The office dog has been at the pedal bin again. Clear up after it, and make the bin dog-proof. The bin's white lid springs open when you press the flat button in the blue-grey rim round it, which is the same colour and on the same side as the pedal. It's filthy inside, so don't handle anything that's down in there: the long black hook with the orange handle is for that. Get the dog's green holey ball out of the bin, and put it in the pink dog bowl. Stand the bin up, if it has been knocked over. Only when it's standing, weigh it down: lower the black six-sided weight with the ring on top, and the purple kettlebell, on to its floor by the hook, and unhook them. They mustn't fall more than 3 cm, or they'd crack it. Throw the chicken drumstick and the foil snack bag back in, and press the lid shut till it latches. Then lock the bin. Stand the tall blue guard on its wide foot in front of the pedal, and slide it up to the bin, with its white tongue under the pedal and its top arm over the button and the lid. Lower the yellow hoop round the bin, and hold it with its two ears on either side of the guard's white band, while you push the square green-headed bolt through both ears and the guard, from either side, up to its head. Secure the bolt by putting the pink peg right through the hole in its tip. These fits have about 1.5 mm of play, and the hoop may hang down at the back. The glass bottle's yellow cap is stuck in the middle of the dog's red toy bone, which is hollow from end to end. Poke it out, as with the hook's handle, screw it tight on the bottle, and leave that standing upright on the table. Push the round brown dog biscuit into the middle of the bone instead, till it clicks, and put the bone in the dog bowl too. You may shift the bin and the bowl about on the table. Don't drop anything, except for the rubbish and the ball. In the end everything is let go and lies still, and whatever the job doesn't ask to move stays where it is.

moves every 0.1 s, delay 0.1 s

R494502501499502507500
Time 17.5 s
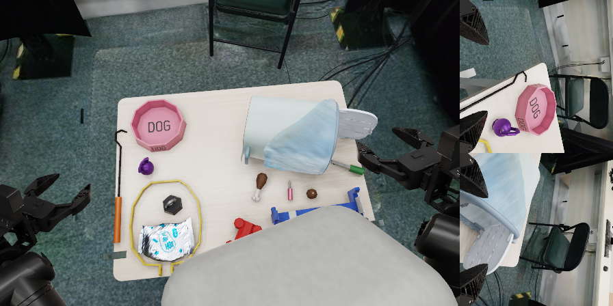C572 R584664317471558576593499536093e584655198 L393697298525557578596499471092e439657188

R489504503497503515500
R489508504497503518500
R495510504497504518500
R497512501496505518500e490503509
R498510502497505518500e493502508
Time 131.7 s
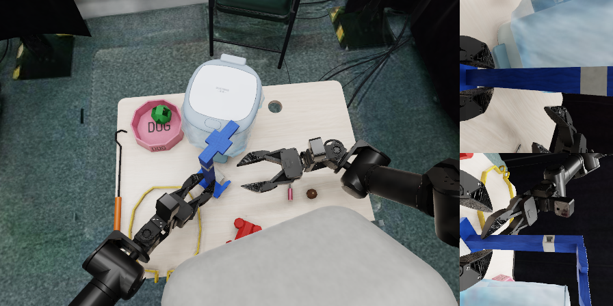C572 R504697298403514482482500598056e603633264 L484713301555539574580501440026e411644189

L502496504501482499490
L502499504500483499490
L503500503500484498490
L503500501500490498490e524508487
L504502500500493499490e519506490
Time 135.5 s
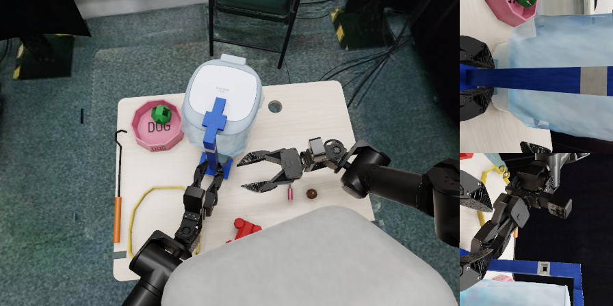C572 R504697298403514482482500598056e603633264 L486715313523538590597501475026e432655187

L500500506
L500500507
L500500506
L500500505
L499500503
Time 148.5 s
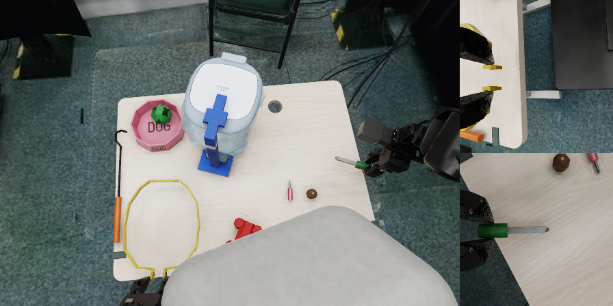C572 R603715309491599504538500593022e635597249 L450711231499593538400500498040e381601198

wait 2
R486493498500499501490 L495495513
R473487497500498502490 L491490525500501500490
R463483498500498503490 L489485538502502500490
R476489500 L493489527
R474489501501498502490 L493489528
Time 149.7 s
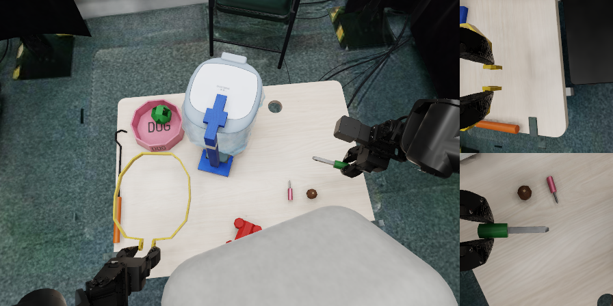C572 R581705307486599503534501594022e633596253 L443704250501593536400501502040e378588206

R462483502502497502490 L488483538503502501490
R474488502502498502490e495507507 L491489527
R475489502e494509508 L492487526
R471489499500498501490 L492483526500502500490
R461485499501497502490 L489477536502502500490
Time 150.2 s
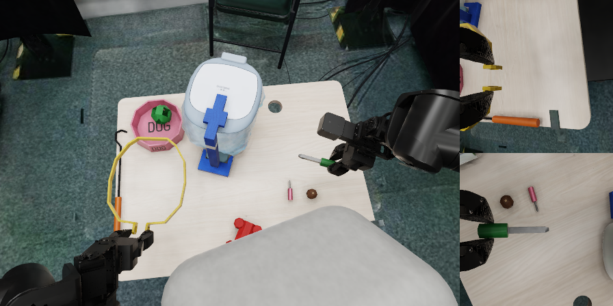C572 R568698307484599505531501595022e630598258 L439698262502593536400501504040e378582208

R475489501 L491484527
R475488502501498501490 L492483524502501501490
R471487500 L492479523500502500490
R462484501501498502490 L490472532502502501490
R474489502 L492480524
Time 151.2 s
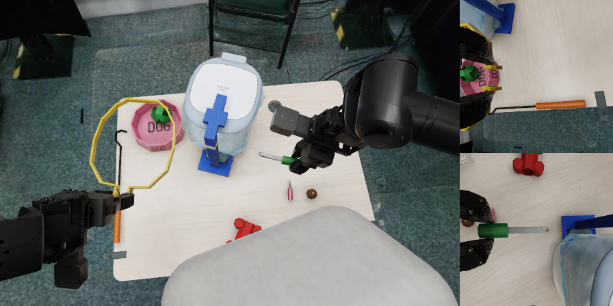C572 R539685305480598504527501596022e615602274 L431677283504593537400501510040e380568210

R473488501 L494475520500502500490
R463484500 L492468528
R476489502e483488515 L494477521
R490495503e495482508 L496478520502501500490
R502500503 L498475520500502500490
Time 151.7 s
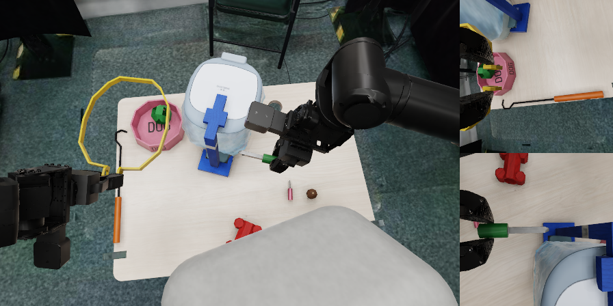C572 R527679304480598505526501596022e605600282 L428666291505593537401500512040e381564211

R502501500 L497469528501502501490
L499480519
Re502483502 L509484517501502500490
Re502479502 L519485517500503499490
R503500500 L522480524501503500490
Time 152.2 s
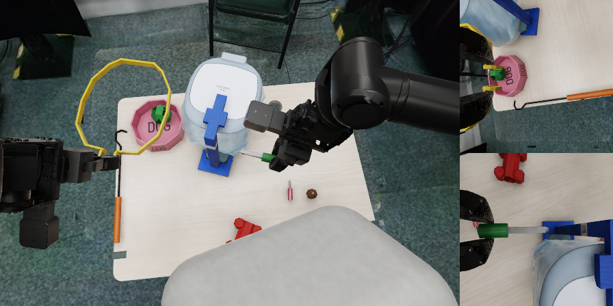C572 R526679305480598505527500596022e606595282 L430656300506593536401501515040e384559217

L527487519501503501490
L533494515
Re501488501 L536498510500503500490
Re501486501 L522499506
R503500500 L522500507
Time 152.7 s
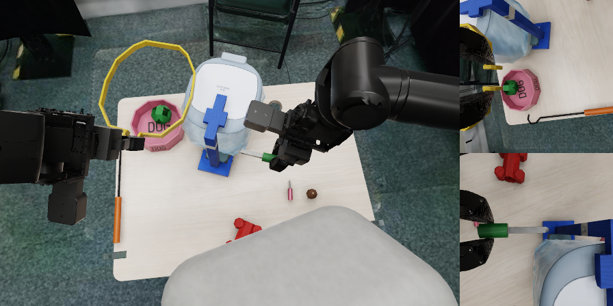C572 R527679305480598505527500596022e606591283 L444652308508593537402500520040e392548231

L529500509500501500490
L536499510500503501490
L523500507e512498518
Re500490501 L523500507e511500517
Re500489501 L530500508500501499490
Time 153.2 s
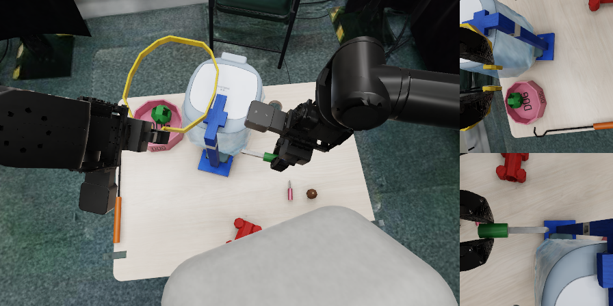C572 R527679305481598505527500596022e606589283 L456651311508593537403499522040e399545240

L537499510501503500490
L522499507
L523501502
L528502501
L531502500500502499490
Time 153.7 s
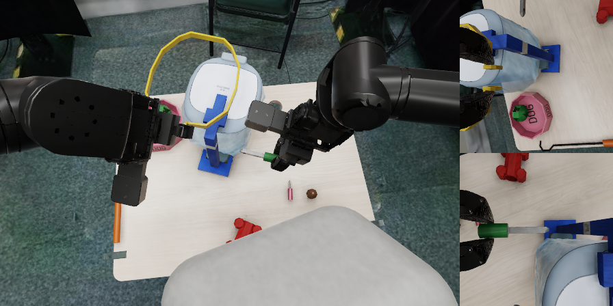C572 R527679305481598505527500596022e606586283 L469652314508593537403499524040e407543249

Re499493501 L520501500
Re499492501 L515501499
L515502498
L515502497
L512502497
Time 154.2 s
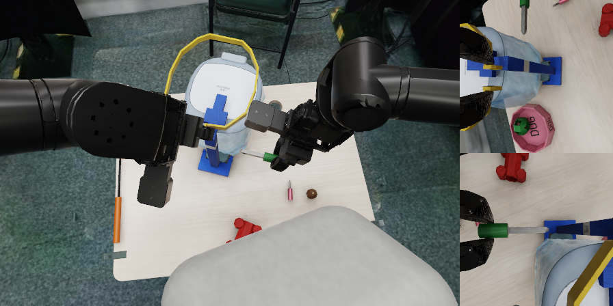C572 R527679305481598505527500596022e606584283 L480653314510593536403500525040e414543255

L509501498
L507501498
L506500499
L506500500
L506501500
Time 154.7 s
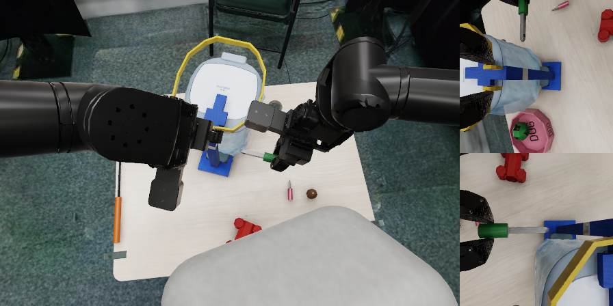C572 R527679305481598505527500596022e606584283 L484654313510593536403500525040e416543257

L506501500
L504500500
L502500500
Re500495500
Re500495500
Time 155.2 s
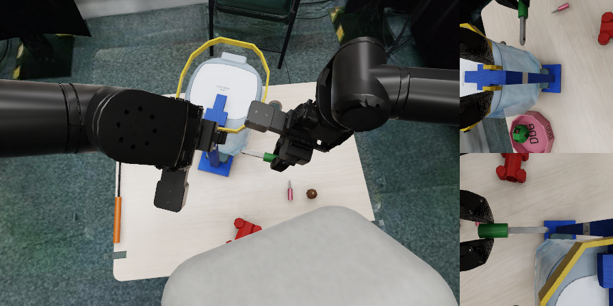C572 R527679305480598505527500596022e606584283 L486654312510593536403500525040e418543258

hold
hold
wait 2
L501505500
L501511500
L500518498
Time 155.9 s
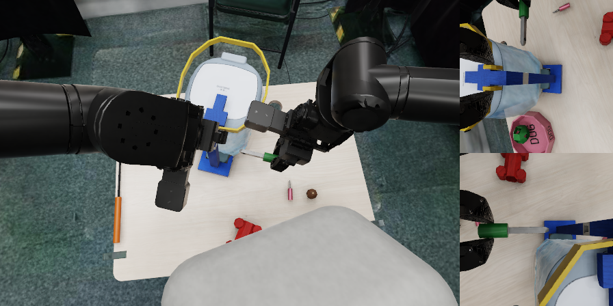C572 R527679305480598505527500596022e605583284 L487655313510592537403500525040e418544259

L499522498
L499523498
L499523498
R493500502 L500522499
R487501504 L500521499
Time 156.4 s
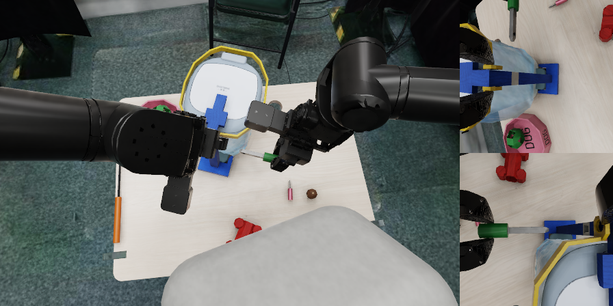C572 R527679305480598505526501596022e605583284 L487665313510592537403500525040e420548263

R490501505 L500513500
R491500505 L500512500
R490500505 L500512503
R490500505 L500513501
R494501505 L500508501
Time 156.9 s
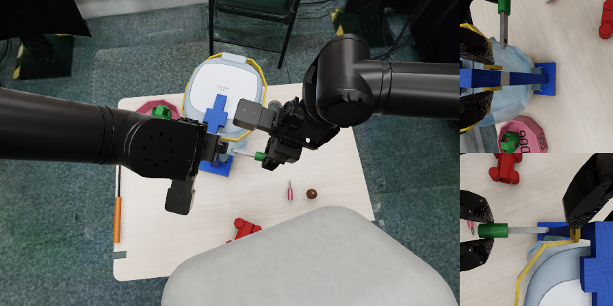C572 R521679306481598504526501597022e600583286 L487672313510593537403500525040e421552267

R495501504 L500505500
R494500504 L500505501
R494500503 L500505500
R494500504 L500505500
R494500504 L500505501
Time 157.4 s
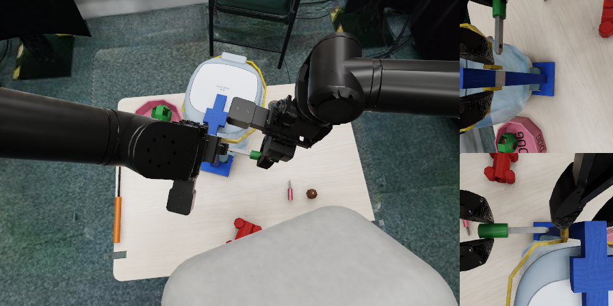C572 R518679306481598504526501597022e597583288 L487674313510593537403500525040e422554268

R494500504 L500506501
R497500503 L500504500
R499500502
hold
R500501502
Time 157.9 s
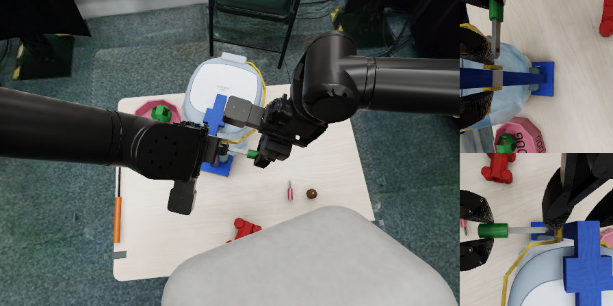C572 R517679307481598504526501597022e596583288 L487676314510593537403500525040e422555269

R500501502
R500500502
R500500502
R500500502
R500500502
R500500502
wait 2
R499499502 L500499501
R497498502 L501498501
R495498501 L501498501
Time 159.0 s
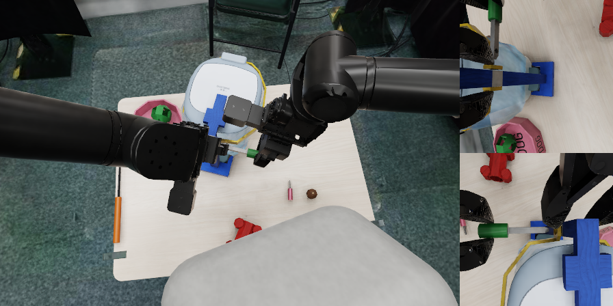C572 R516679307480598505527501596022e595583288 L487676313510593536403500525040e422555269

R495498502 L501498501
R495498503 L500498501
R495499502 L500498501
R495499502
R495499502
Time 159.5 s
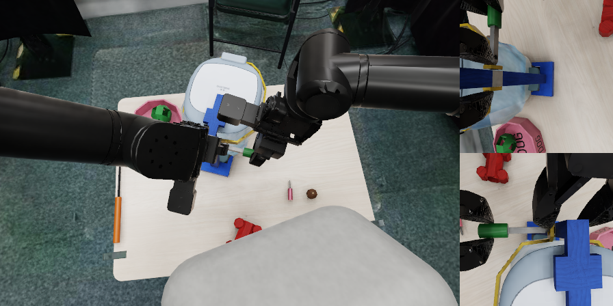C572 R514679308480598505527501596022e593583289 L487676313510593536403500525040e422555269

R496499502
R496500502
R495500502
R495500501
R496499501
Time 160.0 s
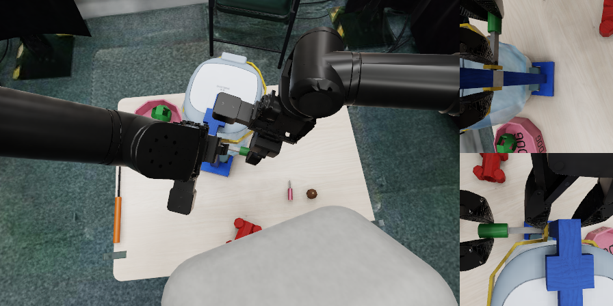C572 R512679309480598505527501596022e591583290 L487676314510593536403500525040e422555269

R496499502
R495500502
R494500502
R495500501
R495500501
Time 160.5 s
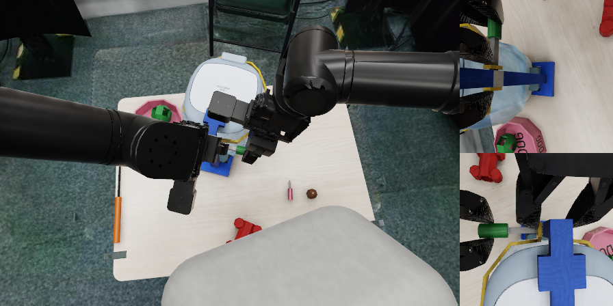C572 R509679309481598505527500596022e588583291 L487676314510593536403500525040e422555269

R495500501
R494500502
R496500501
R496500501
R495500501
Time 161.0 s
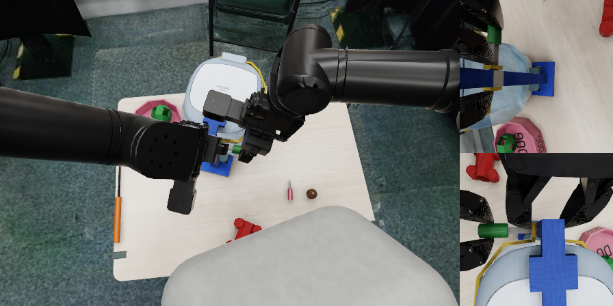C572 R507679310481598505527500596022e586583291 L487675314510593536403500525040e422555269

R494500501
R495499501
R495500501
R495500502
R494500502
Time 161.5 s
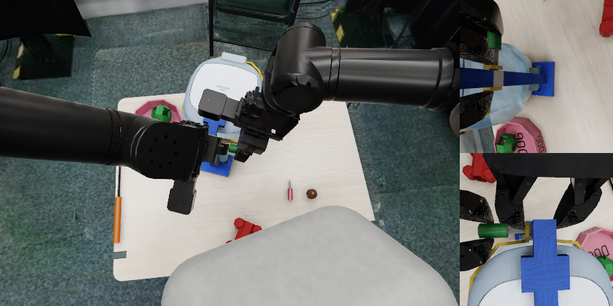C572 R505679311481598505527500596022e584583292 L487675314510593536403500525040e422555269

R496500501
R498500500
hold
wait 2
R499500501501500500514
R499500500501500500507
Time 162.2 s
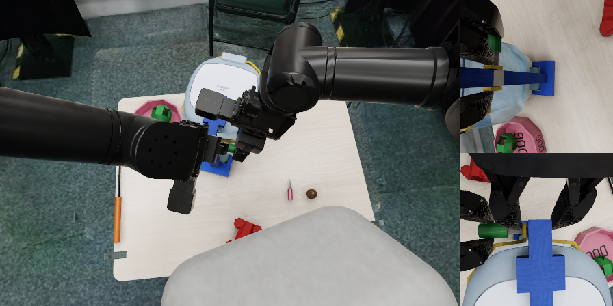C572 R504679311481598505527500596022e583583292 L487675314510593537403500525040e422555269

R499500501501500500505
R500500503
R500499503
R500499503
R500500503
R500500503
R500500503
R500499503
R507499501501499501500
R514500499501499502500
R520500496501499503500
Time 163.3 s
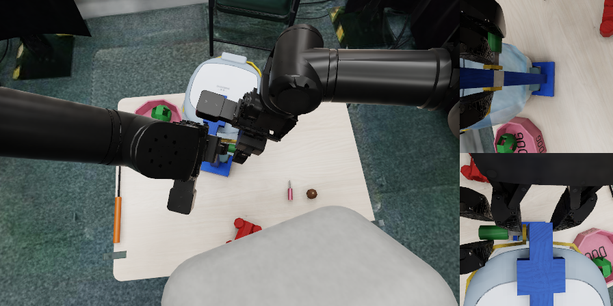C572 R505679311480598506526499597028e584583292 L487675314510593536403500525040e422555269

R519501491500499503500
R512501493499499502482
R504500495499499500482
R500500497499500500485
R501500497499500500494
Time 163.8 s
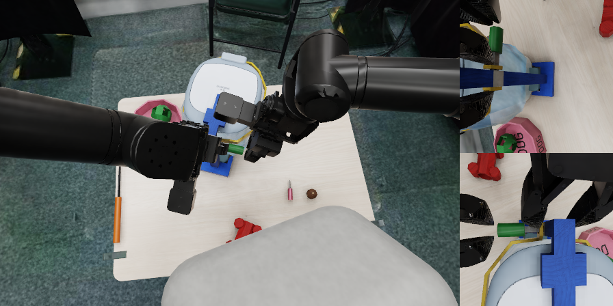C572 R510679310476597507525500597013e593584289 L487676314510593536403500525040e422555269

R501500498
R501500498
R501500498
R501501498
R501501498 L500500500500500500505
R501501498
R501500498
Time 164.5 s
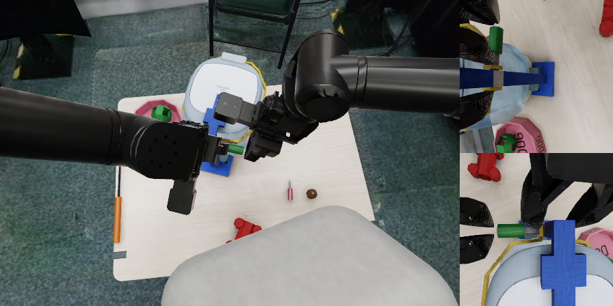C572 R510679309476597507525500597009e593584289 L487676314510593536403500525040e422555269

R501500498
hold
R498500500
R494500501
R490500503
R488500504
R492500503 L500500500500500500507
R497500501
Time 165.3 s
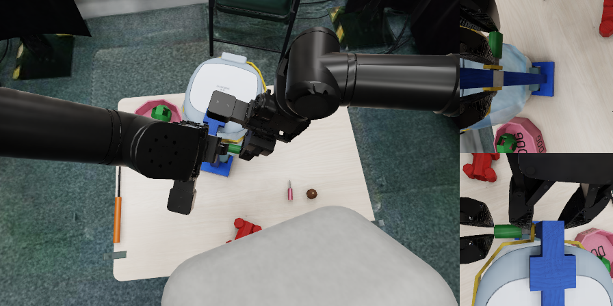C572 R506679310476597506525500597009e590584290 L487676314510593536403500525040e422555269

hold
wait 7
L500500500500500500509
hold
hold
hold
